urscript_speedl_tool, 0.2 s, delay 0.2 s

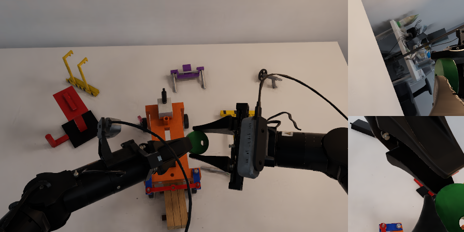R 43 489 256, -92 30 24, 14 -31 94, 41. L 10 478 245, 87 14 47, 33 -87 -36, 29. Camera 813, 0 84 54, 100 0 0

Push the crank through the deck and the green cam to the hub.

speedl(in_tool([0.000, 0.000, 0.000, 0.00, 0.00, 0.00]), a=5) # right
rq_move(255) # right
speedl(in_tool([-0.001, -0.001, 0.018, 0.00, 0.00, 0.00]), a=5) # left
rq_move(184) # left
